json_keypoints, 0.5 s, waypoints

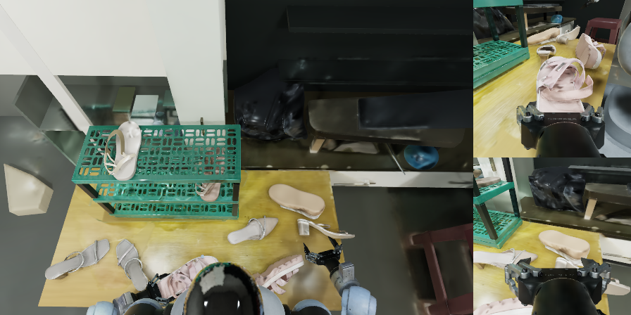R 300 -337 218, 79 21 -57, 26 -97 1, 103. L 144 227 81, 41 -74 -53, -87 -49 0, 83. Camera 22 -17 1361, 49 0 -87, 1 -100 1
{"right": {"points": [204.5, -362.3, 287.2, 283.5, -277.9, 217.7, 315.5, -397.0, 218.9]}, "left": {"points": [94.6, 315.9, 144.2, 99.2, 201.9, 80.7, 189.0, 252.2, 80.3]}}

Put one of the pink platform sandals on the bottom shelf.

{"right": {"points": [204.5, -362.3, 287.2, 283.8, -278.9, 217.7, 315.3, -396.0, 218.9]}, "left": {"points": [96.5, 316.8, 147.0, 119.1, 212.6, 83.7, 173.6, 243.2, 83.8]}}
